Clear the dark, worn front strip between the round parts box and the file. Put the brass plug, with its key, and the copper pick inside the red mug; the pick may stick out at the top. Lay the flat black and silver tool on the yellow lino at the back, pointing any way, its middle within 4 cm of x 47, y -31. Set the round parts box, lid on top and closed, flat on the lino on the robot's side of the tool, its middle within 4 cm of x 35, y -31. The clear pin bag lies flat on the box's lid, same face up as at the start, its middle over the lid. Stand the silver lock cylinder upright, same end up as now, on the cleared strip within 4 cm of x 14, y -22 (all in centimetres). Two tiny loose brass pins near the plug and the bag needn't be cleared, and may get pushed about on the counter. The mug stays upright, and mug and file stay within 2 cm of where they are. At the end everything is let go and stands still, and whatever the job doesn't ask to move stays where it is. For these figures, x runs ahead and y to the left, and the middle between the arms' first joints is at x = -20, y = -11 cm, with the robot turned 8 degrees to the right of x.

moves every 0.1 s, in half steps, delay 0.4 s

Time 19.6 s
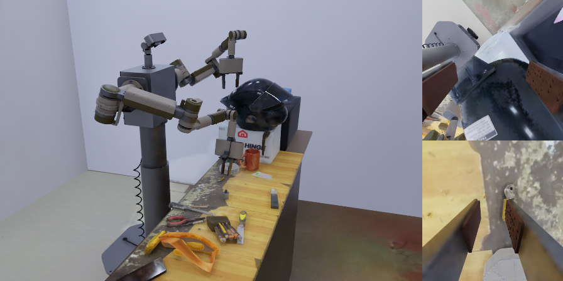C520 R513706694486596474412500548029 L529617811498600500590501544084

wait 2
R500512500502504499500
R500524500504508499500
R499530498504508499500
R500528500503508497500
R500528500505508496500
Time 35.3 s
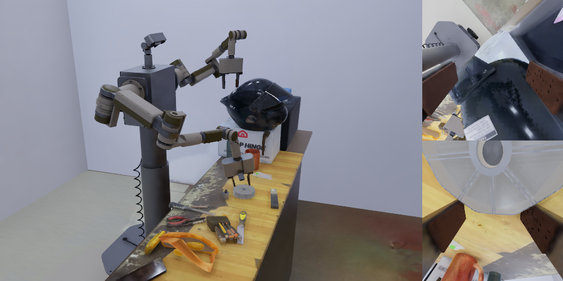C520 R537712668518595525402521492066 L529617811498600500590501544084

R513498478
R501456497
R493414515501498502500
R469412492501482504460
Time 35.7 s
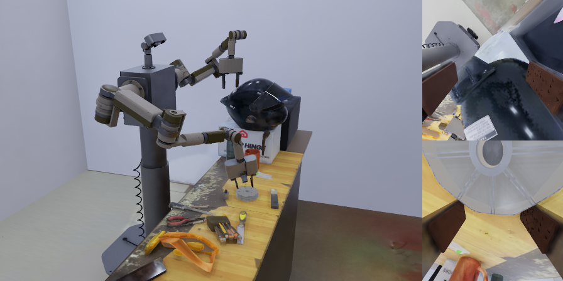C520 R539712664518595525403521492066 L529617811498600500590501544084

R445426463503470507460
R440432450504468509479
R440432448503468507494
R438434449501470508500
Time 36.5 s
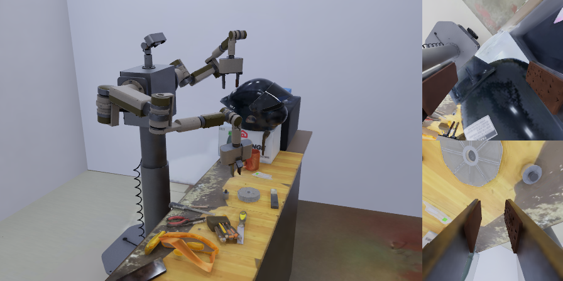C520 R522685652500595530409512461027 L529617811498600500590501544084

hold
hold
R499502498
R493512492498492501500
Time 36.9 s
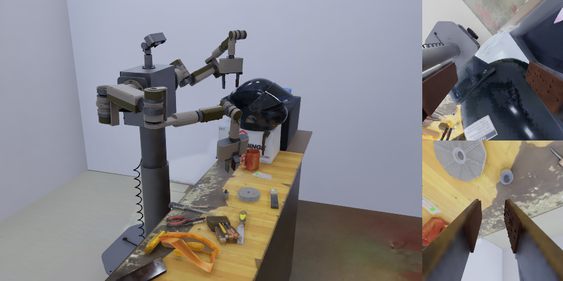C520 R518680648495595531412510454026 L529617811498600500590501544084

R487524483496482501500
R481534479495476504500
R474542476494470507500
R468546471495464508500
R462550467496460512500
R458554467499458513500
R454554468499456513500
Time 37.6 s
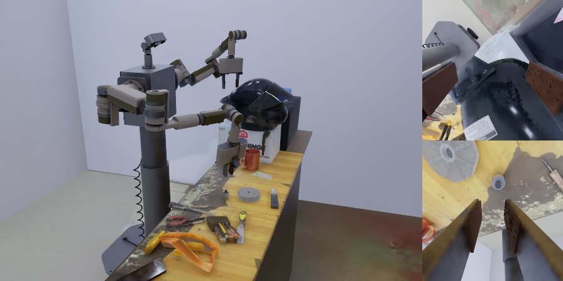C520 R514687643487596525422506438026 L529617811498600500590501544084

R451552465500454517500
R449546468504456518500
R448542470507458519500
R451536473507460519500
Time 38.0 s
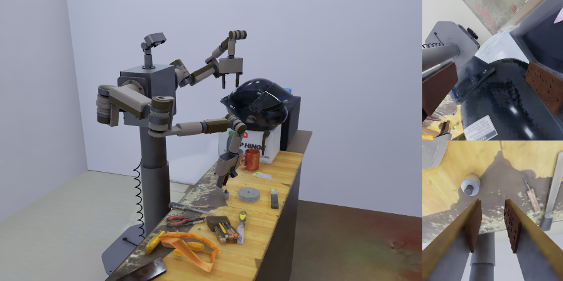C520 R506696637473595517442499418026 L529617811498600500590501544084

R455532476507464519500
R460526479508470516500
R466520485508476514500
R475512490504484511500
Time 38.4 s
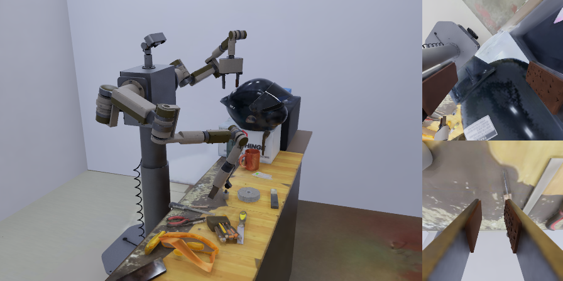C520 R494706628454589507478496403026 L529617811498600500590501544084

R485508495504490505500
R495504498
hold
hold
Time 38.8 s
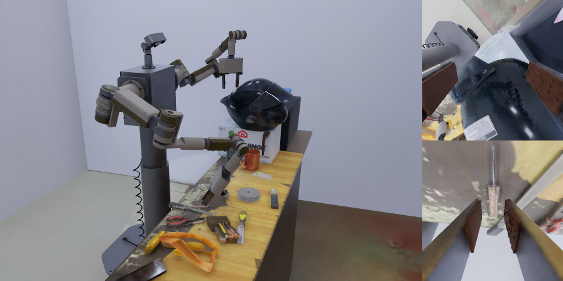C520 R487711625444583502496500400026 L529617811498600500590501544084

hold
hold
R500502500
R500504500
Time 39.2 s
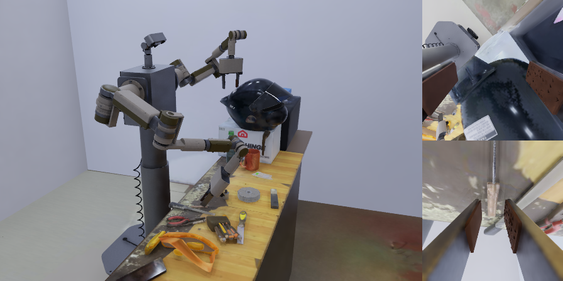C520 R486711625444583501499501400026 L529617811498600500590501544084

hold
R500504500500502500500
R500504500
R500504500
R500504500
R501504502
hold
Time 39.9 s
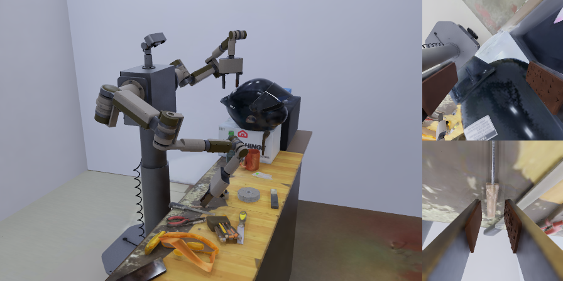C520 R486712625443582501498501400026 L529617811498600500590501544084

R500504500
R500506500500502500500
hold
R500504500
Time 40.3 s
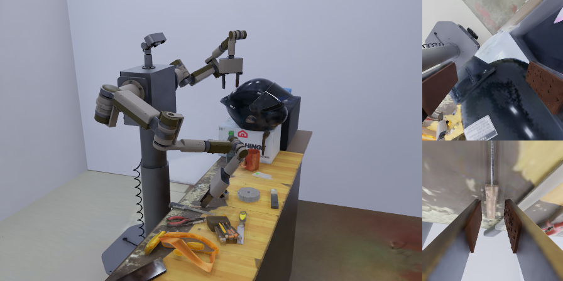C520 R486712624443582502498500400026 L529617811498600500590501544084

R500504500
hold
R500504500
R500506500
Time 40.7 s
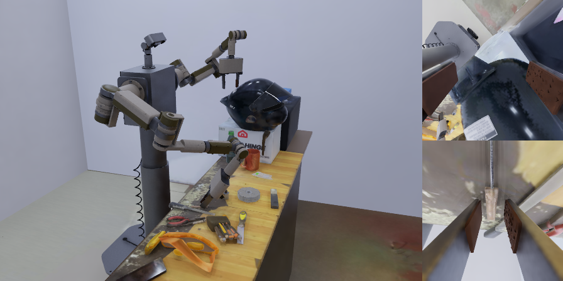C520 R486713624443582502497500400026 L529617811498600500590501544084

hold
R501502502500502500500
R501504502
R500500500
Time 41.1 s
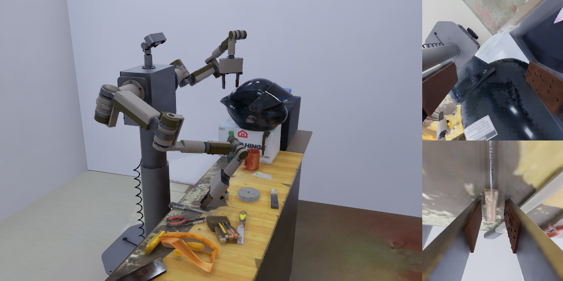C520 R486714624443582502497500400026 L529617811498600500590501544084

R500500500
R500500500
R500498500
R499496498
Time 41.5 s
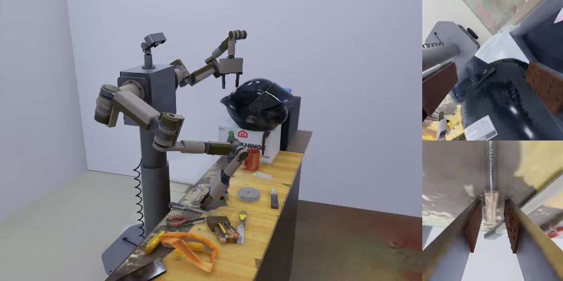C520 R486714624443582502497501400026 L529617811498600500590501544084

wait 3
R500500500500500500483
R500500500500500500483
R500500500500500500495
hold
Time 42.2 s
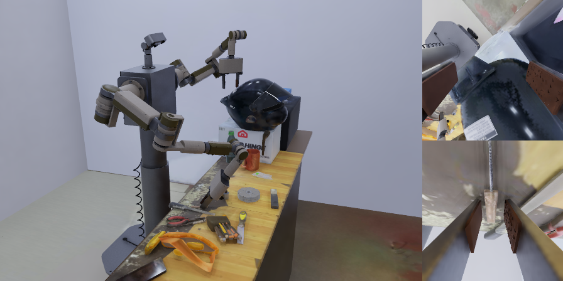C520 R486714624443582502497500400026 L529617811498600500590501544084

hold
hold
R508460510500498496504
R514420520503494490500
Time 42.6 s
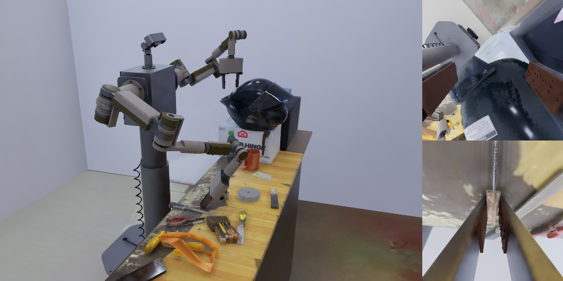C520 R486714624443582502497500400013 L529617811498600500590501544084

R530422540506488481500
R543434558507484474500
R545438562509482473500
R543438563508482471500
R543438563508482471500
R544438565509482473500
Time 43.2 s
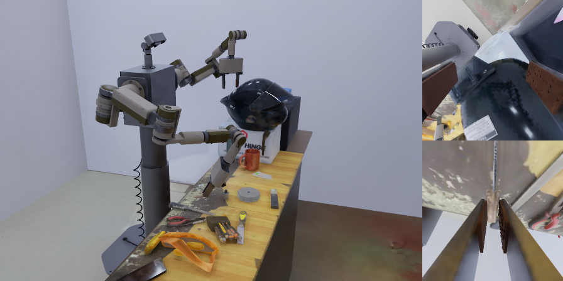C520 R491700633454589502504504400013 L529617811498600500590501544084

R544438565507484472500
R544438565507484472500
R544438565508482471500
R543438563508482471500
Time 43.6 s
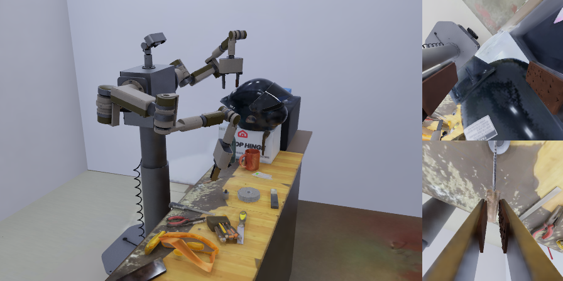C520 R500688646471596503517509402013 L529617811498600500590501544084

R523464534503490486500
R505488509
hold
hold
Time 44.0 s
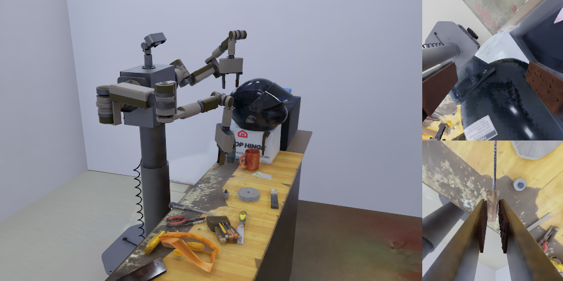C520 R509675660492599508531510406013 L529617811498600500590501544084

hold
R516502513501498497500
R553508550504494488500
R595514599507490480500
R621518645509484473500
R627516679511480468500
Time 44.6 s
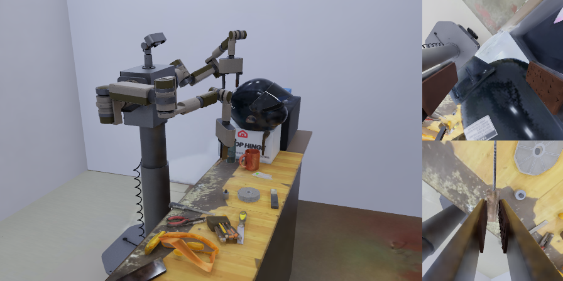C520 R513671664497600508535509407013 L529617811498600500590501544084

R616510695511478466500
R596504697509478467500
R571498683508480471500
R544494646507484478500
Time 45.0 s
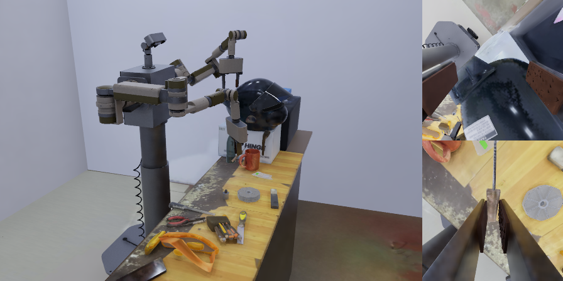C520 R535674687513598515544507411013 L529617811498600500590501544084

R522496592503490486500
R501498538500494496500
R498500507
hold
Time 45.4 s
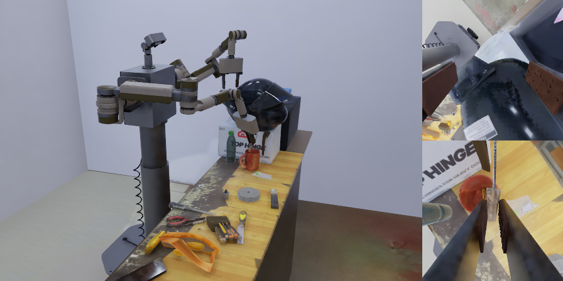C520 R555674729534591526560500420013 L529617811498600500590501544084

hold
hold
R500512500
R500524500
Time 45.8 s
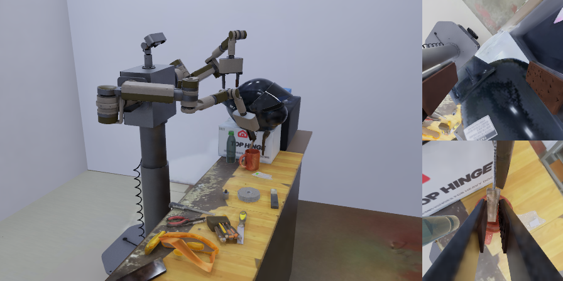C520 R556674734535590526561499421013 L529617811498600500590501544084

R498530501
R498530501
R498528501
R498524501
R500526500
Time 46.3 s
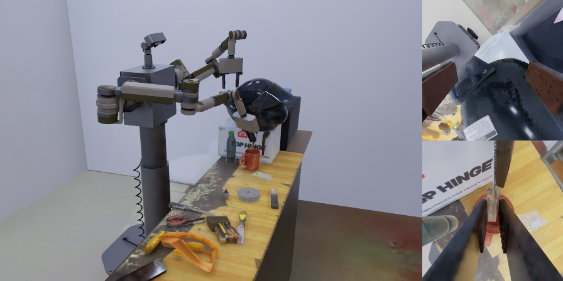C520 R556677734535590526561499421013 L529617811498600500590501544084

R500528500
R498528501
R498530501
R498530501
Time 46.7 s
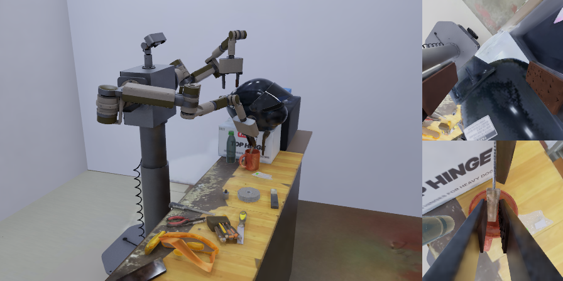C520 R556682733535590526561499421013 L529617811498600500590501544084

R498526501
R498524501
R498526501
R500530500
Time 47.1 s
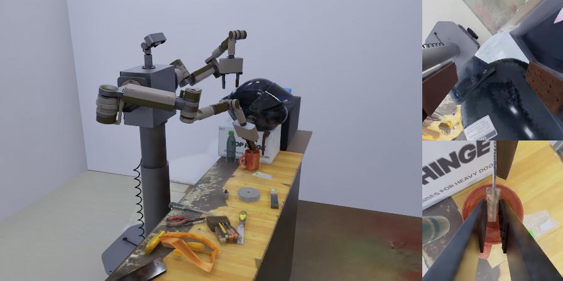C520 R556689733535590526561499421013 L529617811498600500590501544084

R498530501
R498528501
R498526501
R498514501500500500514
